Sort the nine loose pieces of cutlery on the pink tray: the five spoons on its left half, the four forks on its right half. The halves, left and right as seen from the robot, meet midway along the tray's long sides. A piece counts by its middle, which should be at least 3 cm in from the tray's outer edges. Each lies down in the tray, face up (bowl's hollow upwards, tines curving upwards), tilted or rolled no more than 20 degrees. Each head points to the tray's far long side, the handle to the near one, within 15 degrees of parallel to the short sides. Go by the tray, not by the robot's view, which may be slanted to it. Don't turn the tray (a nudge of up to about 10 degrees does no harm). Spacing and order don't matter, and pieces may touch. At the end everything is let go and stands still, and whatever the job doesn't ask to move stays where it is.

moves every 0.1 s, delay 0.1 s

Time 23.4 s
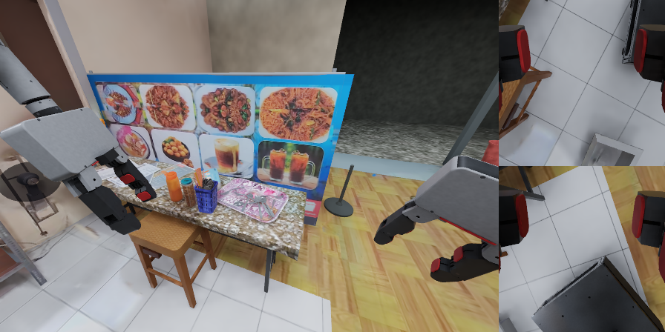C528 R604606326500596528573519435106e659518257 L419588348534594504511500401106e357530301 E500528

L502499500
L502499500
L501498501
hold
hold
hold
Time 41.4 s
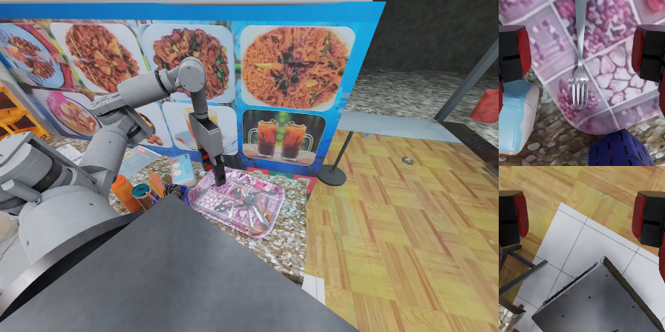C543 R635600245517596523523519405106e641512157 L458644391500600500557500418106e397554369 E535543

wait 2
L496505498500501500473
L491511495500501500473
L490512494500501500477
L490512494500500500486
L493512496
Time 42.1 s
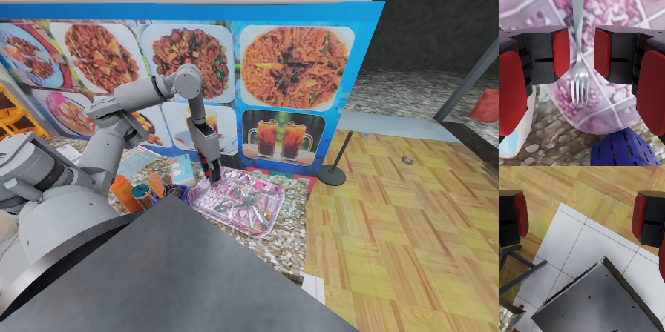C543 R635600245517596523523519405106e641512157 L454649388500600500555500416058e393556368 E535543

L495513497500500500486
L497515499500501500489
L499516500500500500512
L499515499500500500509
L499512499
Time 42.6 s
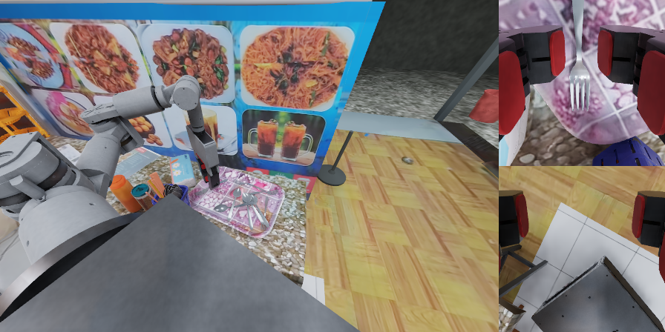C543 R635600245517596523523519405106e641512157 L453657387500600500555500416024e390559367 E535543

L500511500500500500512
L500510500500500500510
L500507500
L500505500500500500511
L500503500500500500476
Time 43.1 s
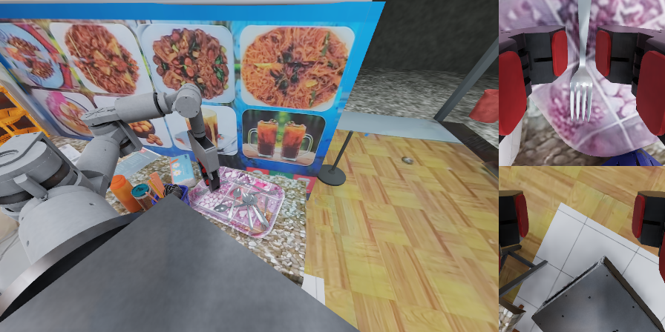C543 R635600245517596523523519405106e641512157 L453661387500600500555500416041e389561366 E535543

L499501500500500500463
hold
hold
hold
hold
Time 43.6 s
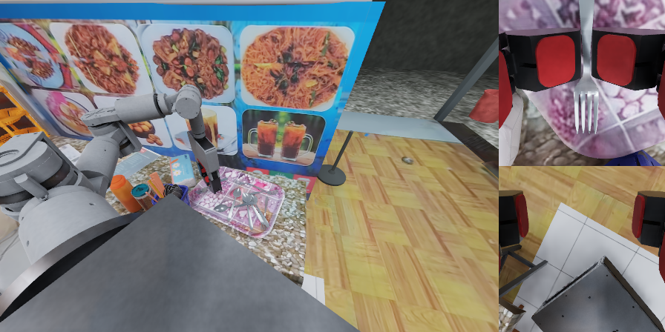C543 R635600245517596523523519405106e641512158 L453662387500600500555500416002e390561366 E535543

L500498500
L500497500
L500489501
L500481500
L508477509
L514475517
L509485511
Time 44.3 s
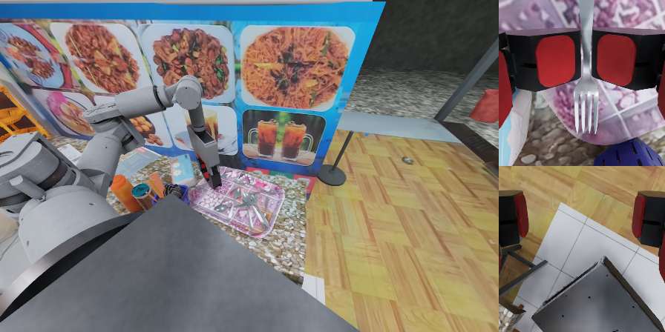C543 R635600245517596523523519405106e641512157 L455652391500600500555500416002e392558367 E535543

L503496502
hold
hold
hold
L505499507500511500506
L510498514500523500500
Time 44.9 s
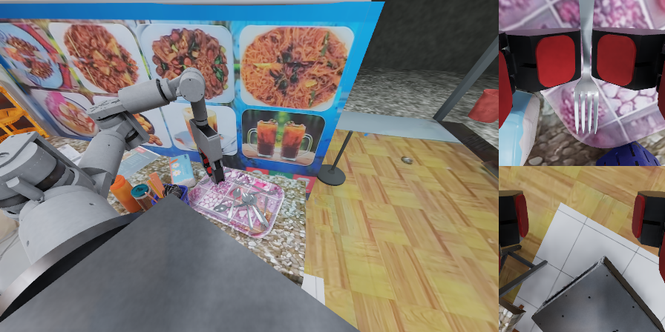C543 R635600245517596523523519405106e641512158 L457651392500600500549500413002e397556369 E535543

L516497522500535500500
L520497528500544500500
L521502529500546500500
L520507527500546500500
L512517516500528500500
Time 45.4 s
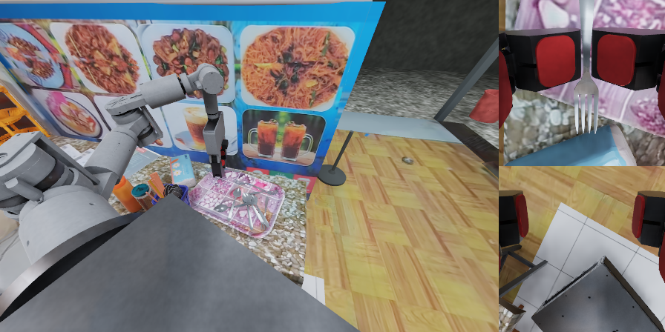C543 R635600245517596523523519405106e641512157 L467651406500600499472500404002e408555371 E535543

L505525505500509500500
L500516500
L500504500
hold
hold
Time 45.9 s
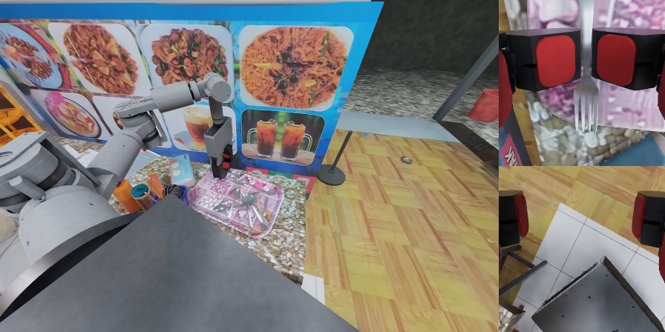C543 R635600245517596523523519405106e641512157 L468658407500600499465499406002e411557371 E535543

hold
L500500500501500500514
L500501500501500500505
L500501500500500500510
L500499500500500500510
L500497500500500500527
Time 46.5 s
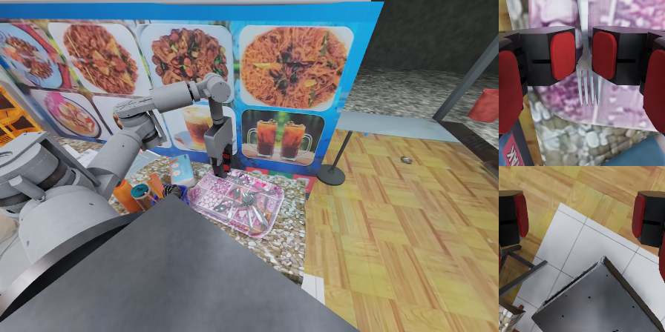C543 R635600245517596523523519405106e641512157 L468658408500600500464500407003e411557371 E535543

L500496500500500500530
L500488500500500500522
L500479500500500500532
L501472498500489500540
L502469496500477500540
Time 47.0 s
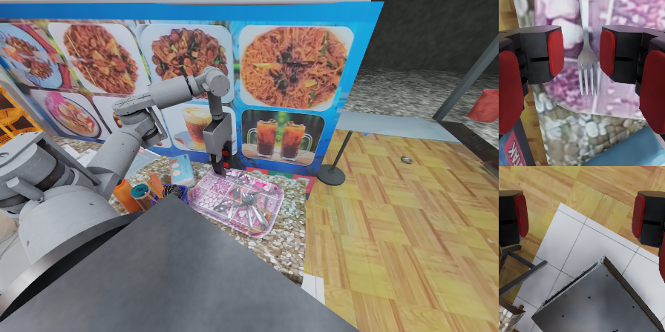C543 R635600245517596523523519405106e641512157 L467651408499600500471500404082e411554371 E535543

L508478481500466500527
L514489466500459500532
L517495460500457499508
L515498460500457500500
L516498459500457500500
